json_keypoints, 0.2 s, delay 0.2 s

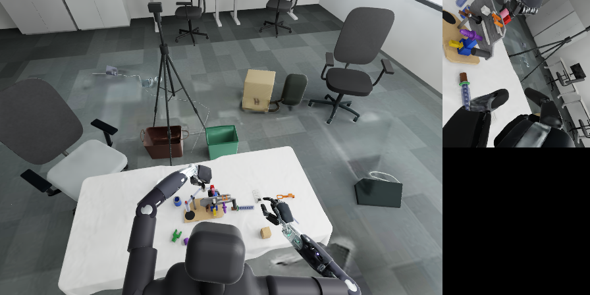R 363 -249 239, 74 60 -30, 54 -28 79, 22, tips 17 18 127, 21 71 146, 6 38 86, -11 34 83, -29 33 81. L 500 39 206, 27 4 -96, 8 -100 -2, 11, tips -34 17 128, -32 63 143, -11 34 84, 6 36 82, 22 39 80. Camera -67 -34 1186, 63 -3 -78, -5 -100 0
{"right": {"points": [273.5, -320.8, 274.9, 351.1, -242.8, 222.3, 374.1, -254.7, 255.9], "thumb": [16.7, 18.4, 127.2], "index": [20.9, 71.4, 146.3], "middle": [5.8, 38.4, 86.3], "ring": [-11.3, 34.3, 82.8], "little": [-28.6, 32.7, 80.8]}, "left": {"points": [467.8, 34.1, 321.3, 500.9, 23.0, 205.4, 498.3, 54.0, 205.9], "thumb": [-34.2, 17.2, 128.2], "index": [-31.5, 62.7, 143.4], "middle": [-11.5, 34.4, 84.4], "ring": [6.1, 36.2, 82.3], "little": [22.0, 38.5, 79.6]}}

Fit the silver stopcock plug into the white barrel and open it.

{"right": {"points": [273.6, -320.7, 274.8, 349.1, -241.7, 219.3, 376.3, -255.7, 259.0], "thumb": [16.7, 19.0, 127.2], "index": [20.9, 70.8, 146.2]}, "left": {"points": [468.2, 33.8, 313.5, 500.9, 28.8, 197.7, 499.2, 48.7, 198.2], "thumb": [-34.2, 16.3, 128.2], "index": [-31.6, 63.1, 143.5]}}
